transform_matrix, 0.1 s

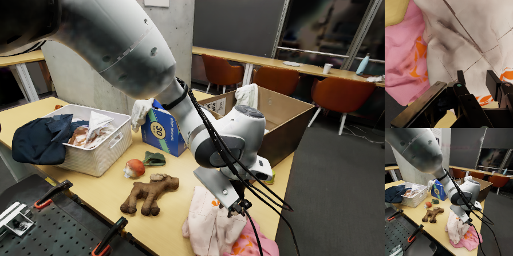R 579 -339 104, -2 0 -100, 37 93 -1, 34. Camera 186 -432 635, 73 44 -53, 54 -84 5
matrix: -0.927 0.374 -0.018 0.579 0.374 0.928 -0.003 -0.339 0.016 -0.010 -1.000 0.104; gripper: 0.034

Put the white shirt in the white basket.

matrix: -0.935 0.355 0.000 0.593 0.355 0.935 0.000 -0.343 0.000 0.000 -1.000 0.080; gripper: 0.033
